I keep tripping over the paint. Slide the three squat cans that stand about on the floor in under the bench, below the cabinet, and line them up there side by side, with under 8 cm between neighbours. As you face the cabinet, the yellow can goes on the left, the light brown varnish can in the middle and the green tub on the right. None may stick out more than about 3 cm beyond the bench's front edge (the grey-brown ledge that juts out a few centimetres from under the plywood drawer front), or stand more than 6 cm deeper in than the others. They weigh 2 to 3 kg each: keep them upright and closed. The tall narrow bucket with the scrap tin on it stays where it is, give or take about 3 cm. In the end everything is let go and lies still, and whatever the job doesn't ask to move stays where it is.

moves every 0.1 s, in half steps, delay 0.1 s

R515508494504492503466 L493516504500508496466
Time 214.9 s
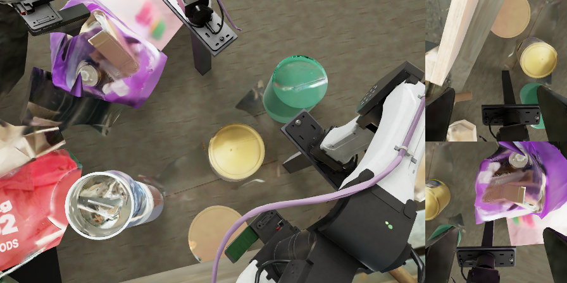C581 R429663332466589471436500577087 L522661228466588468434502575087

R531514486507484505466 L486530507500518491466
R554524478514474509479 L477554512499530485479
R568518475515466515500 L470564516495540482500
R548504488509476518500 L478544509492532489500
R544506493510476519500 L479540507490534489500
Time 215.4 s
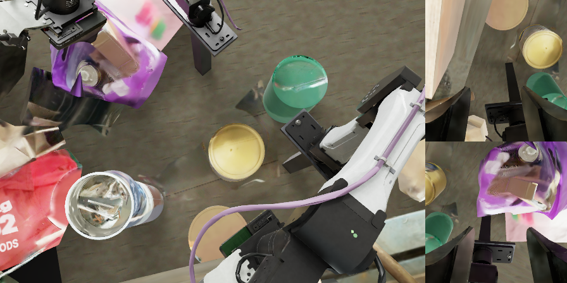C581 R438669327471592472425496566053 L519671231469592477445503583053

R546516489510474519500 L476540506486536491500
R543518491511476517500 L480536509488532490500
R548520488511472517500 L479542511490536489500
R546520489510470519500 L478544509487538489500
R539518493509476518500 L482542509490534489500
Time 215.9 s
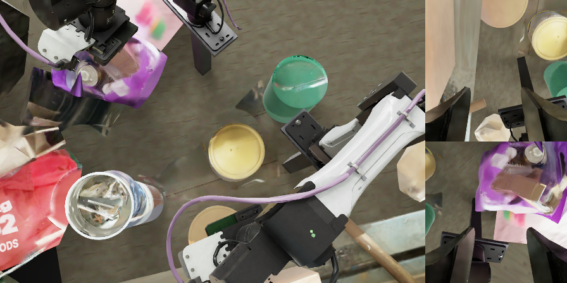C581 R449674324471592473414487550053 L514681234472594481463508593053

R544520493509474518500 L481548512490536489500
R545524492509472520500 L478554509489538488500
R538522496508478519500 L481548508490534489500
R543524495507476517500 L479552511492536489500
R544526493506476520500 L477560508491540487500
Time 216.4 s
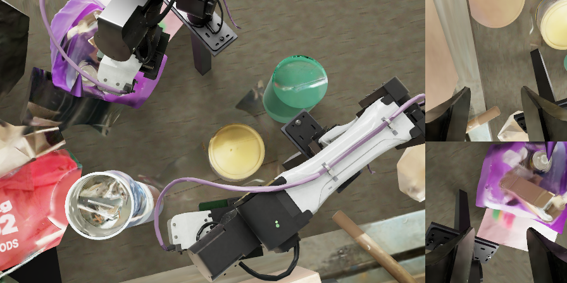C581 R462681321471592474406477526053 L510693238476596485485512598053

R537522496504482516500 L481556508493534486500
R543524495504480516500 L481566510493536483500
R543528495503478519500 L479568511492540484500
R538524498502482517500 L483558511493534488500
R540528499504480516500 L484566513493536486500
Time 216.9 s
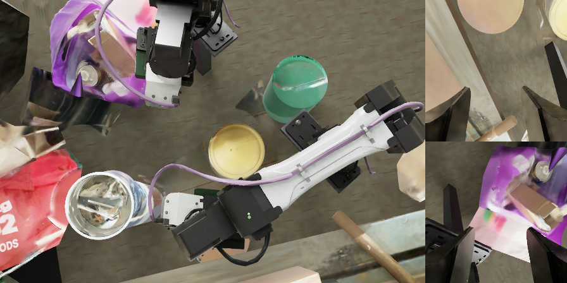C581 R473689320470592474405469503053 L506705241480597487508515599053

R542528498502480517500 L481570512493540486500
R536524499501482515500 L485560510493534486500
R541530501501478515500 L484566513493538483500
R543534500502478517500 L484568513492540484500
R537530501501482515500 L489562513493534486500
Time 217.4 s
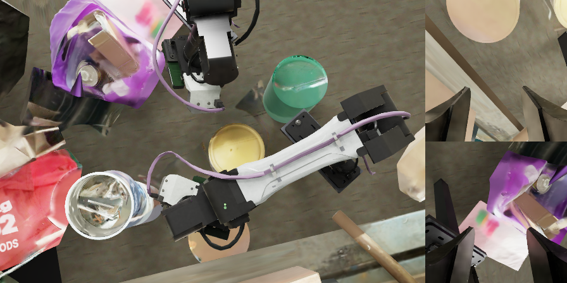C581 R483696319469591473409463482053 L503717244485598489530515594053

R541532501503480514500 L492568515493536483500
R543538500502478517500 L490570515492540484500
R538534503504480516500 L491562514493536486500
R541538505505476518500 L495568516493538483500
R545538503502476517500 L492570515492540484500
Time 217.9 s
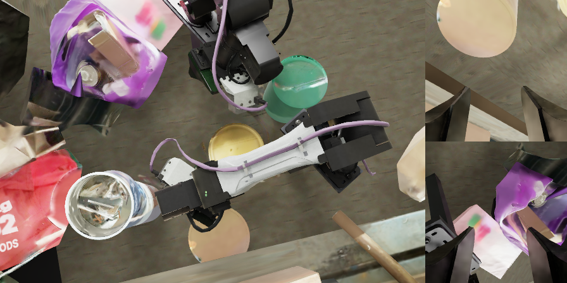C581 R495704320469590470417459462053 L500730249491599489551514585053

R537534505502480517500 L495562512493534486500
R541538510502478517500 L497568515493538483500
R543540509500476518500 L497572515493540483500
R537534510499478516500 L500564513493536486500
R541538512500476518500 L504570516493538483500
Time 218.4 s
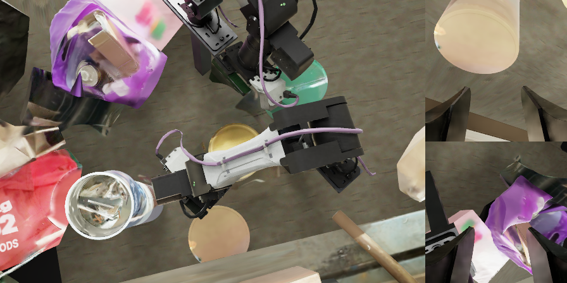C581 R506713322469589467430455444053 L498743252495599488569512571053

R542538512500474518500 L502572512492540484500
R535534511499478516500 L500564509493536486500
R531532511499480514500 L506568511493538483500
R523524508496484514500 L506562508492536484500
R520520508496484514500 L506560508492536484500
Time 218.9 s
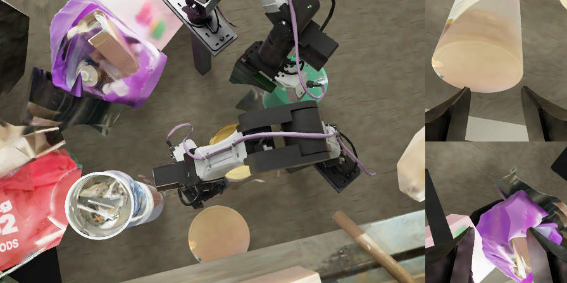C581 R516721324470588464445453431053 L497756255499599486583508555053

R510514506498490513500 L512546505494528485500
R499506503497496511500 L513536502495524487500
R492502502497498511500 L513532500493522488500
R490500503497498511500 L518534500493520488500
R490500503497498511500 L522532502494518485500
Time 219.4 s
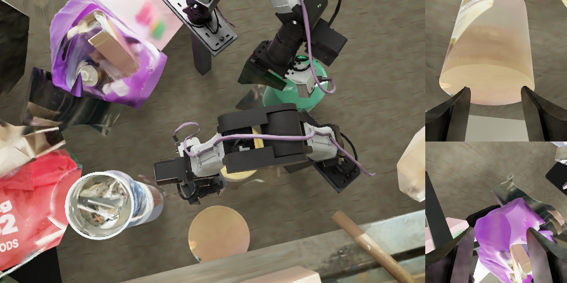C581 R521724326471588462451452427053 L496765256500599484591507542053

R488500502497500511500 L523528501495516487500
R486500503497500511500 L522524502495516487500
R486500503497500511500 L522524502495516487500
R487500505498500513500 L522524504497514486500
R486500503498500513500 L524522503497512486500
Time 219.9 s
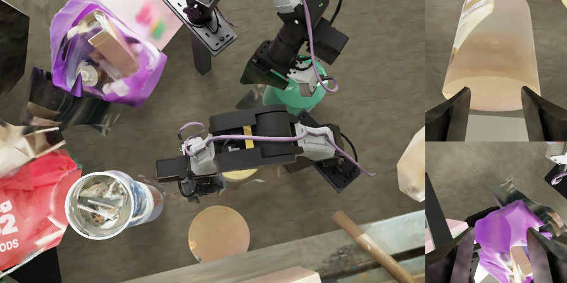C581 R522725326472588461452452426053 L495769257501598482594506535053

R484498504497500511500 L523514501497510486500
R485496501497500511500 L523510501496508488500
R483494502497502511500 L523506501496506488500
R483494502497502511500 L523506501496506488500
R483494502498502510500 L526506502498504488500
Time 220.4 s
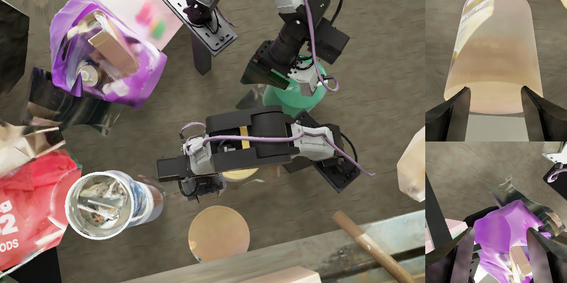C581 R522725326471587461453451426053 L495770257501598482594505533053

R484496504500500509500 L526506502498504488500
R485496506502500508500 L526506502498504488500
R488498507503500505500 L523504501499504489500
R491498505 L519502501500502491500
R495500503 L514500501501500493500
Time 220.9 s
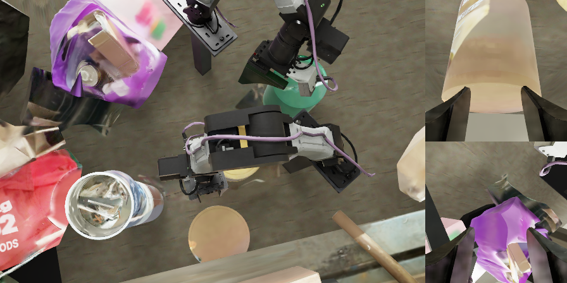C581 R520724326468586460454449427053 L497771257503598481595503530053

L512500501
L507500501
hold
hold
hold
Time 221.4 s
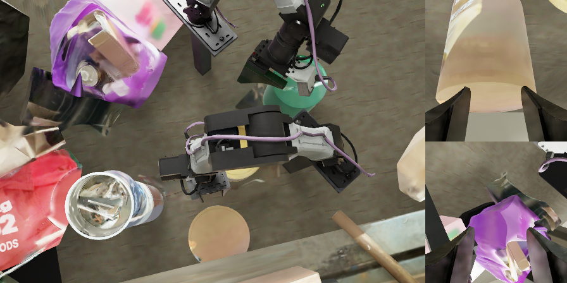C581 R520724326467586460455449427053 L499771257506598481595500530053

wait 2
L496514502498506501500
L497528506497514499500
L497546504496524500500
L493558499495530503500
L490558489491530505500
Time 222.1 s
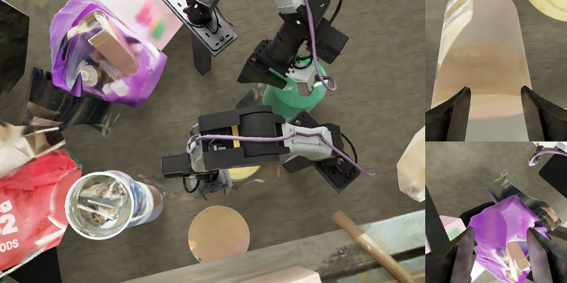C581 R520724326467586460455449427053 L501775258509598480597496526053

L483554482490530507500
L478540480491526509500
L477530478492522511500
L472516472493516513500
L470506468493514513500
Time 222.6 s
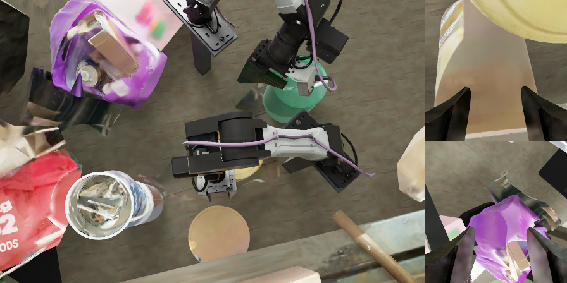C581 R520724326467586460455449427053 L504786257510597476599492508053

L473500462495508512500
L479498461497502511500
L484494461491500509500
L482490462488498511500
L477484453481496510500
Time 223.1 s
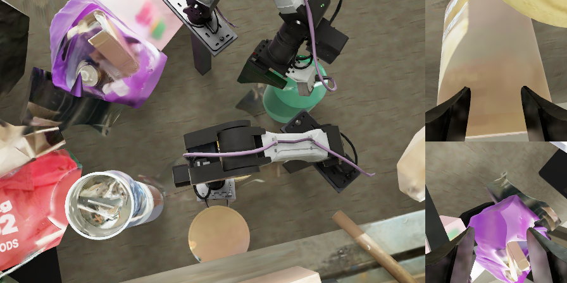C581 R520724326467586460455449427053 L503787252507596475600494505053

L475476436473494512500
L472468422466492513500
L470460405458490515500
L467458391457488516500
L465456378456486514500
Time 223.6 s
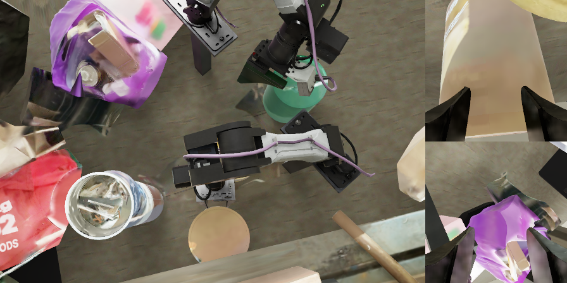C581 R520724326467586460455449427053 L503786250507596474600494503053

L462454360452484516500
L458452348449482515500
L461454367451486515500
L466452362448484514500
L468450354446484513500
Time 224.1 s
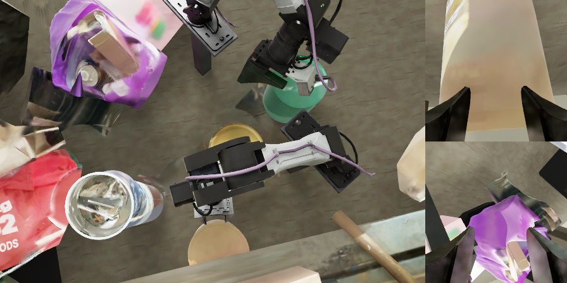C581 R520724326467586461455449427053 L501786239507594468600496509054

L467452366450484513500
L470448349447480515500
L471444339442478515500
L472446361447482515500
L474446383451484515500
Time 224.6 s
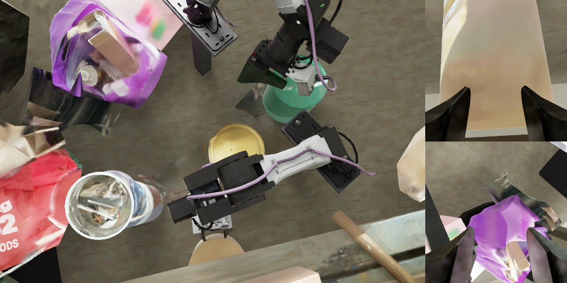C581 R520724326467586461455449427053 L501786227509591460599496513054

L477444376449482515500
L481446361448478514500
L479448366451480515500
L481444354448476516500
L487442351448474516500
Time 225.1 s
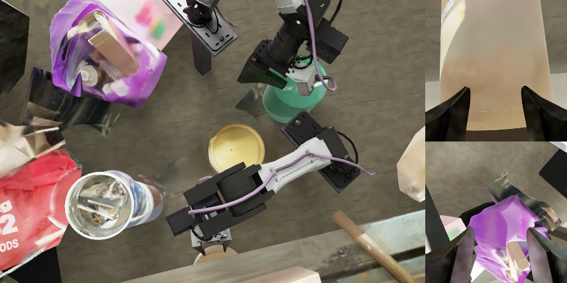C581 R520724326467586461455449427053 L501786217511588453598497517054

L487446369454478515500
L487448385458478515500
L490450404463482515500
L492452416465482514500
L490454447475488513500
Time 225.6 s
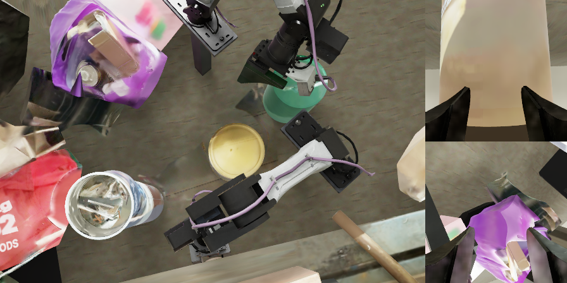C581 R520724326467586461455449427053 L500786208512585448598500522054

L488456473485492510500
L489456497493494508500
L491456514499496507500
L491458516501496506500
L480426517498496510500
L468398517496496514500
L469406510494496514500
